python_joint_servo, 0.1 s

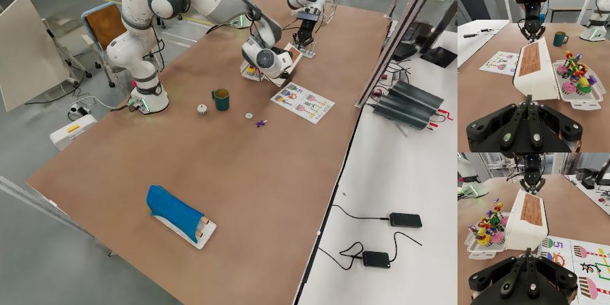R joints 1 32 27 -113 59 145 -116, 548 -121 111, -2 73 -68, 100 2 -2, 0. L joints -52 31 31 -116 -86 124 129, 550 160 113, 1 -75 -67, -100 -1 0, 0. Camera 861 -1148 858, -32 50 -81, 86 50 -3
right.servo_j([0.015, 0.552, 0.479, -1.965, 1.023, 2.527, -2.025])
right.gripper.move(0.000)
left.servo_j([-0.913, 0.534, 0.550, -2.018, -1.501, 2.166, 2.255])
left.gripper.move(0.000)

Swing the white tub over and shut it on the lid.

right.servo_j([0.009, 0.564, 0.491, -1.960, 1.062, 2.544, -2.070])
left.servo_j([-0.913, 0.534, 0.550, -2.018, -1.501, 2.167, 2.255])
